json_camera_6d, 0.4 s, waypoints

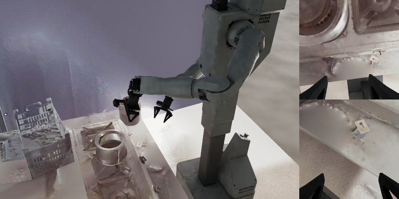R 68 129 2049, -42 90 -6, -80 -34 50, 76. L -111 98 1697, -22 83 51, -21 -55 81, 56. Base. Head 0 54. Camera 1393, 0 -83 -56
{"right": {"position": [0.068, 0.129, 2.049], "rotation": [-0.431, -0.261, -0.864, -0.797, -0.340, 0.500], "gripper": 0.076}, "left": {"position": [-0.111, 0.098, 1.697], "rotation": [-0.954, -0.068, -0.292, -0.208, -0.550, 0.809], "gripper": 0.056}, "base": [0.000, 0.000, 0.000], "head": [0.000, 0.940]}

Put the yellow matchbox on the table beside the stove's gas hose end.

{"right": {"position": [0.068, 0.129, 2.048], "rotation": [-0.430, -0.263, -0.864, -0.798, -0.338, 0.499], "gripper": 0.076}, "left": {"position": [-0.111, 0.098, 1.697], "rotation": [-0.954, -0.068, -0.292, -0.208, -0.550, 0.809], "gripper": 0.056}, "base": [0.018, 0.007, 0.000], "head": [0.000, 0.940]}
